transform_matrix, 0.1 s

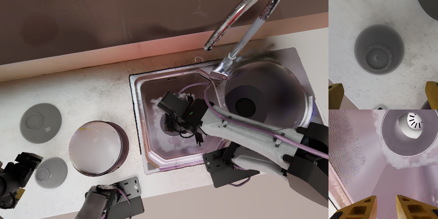R 173 -52 42, 5 25 -97, -35 -90 -25, 20. L 143 433 136, 10 12 -99, 77 -64 0, 86. Camera 98 3 699, 22 -7 -97, -29 -96 0
right matrix: 0.934 -0.354 0.051 0.173 -0.355 -0.901 0.250 -0.052 -0.042 -0.252 -0.967 0.042; gripper: 0.020
left matrix: 0.633 0.768 0.096 0.143 0.758 -0.641 0.123 0.433 0.156 -0.005 -0.988 0.136; gripper: 0.086

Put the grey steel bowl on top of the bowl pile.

right matrix: 0.944 -0.318 0.081 0.184 -0.327 -0.890 0.317 -0.067 -0.029 -0.326 -0.945 0.021
left matrix: 0.635 0.766 0.098 0.144 0.757 -0.642 0.122 0.433 0.156 -0.004 -0.988 0.137; gripper: 0.085
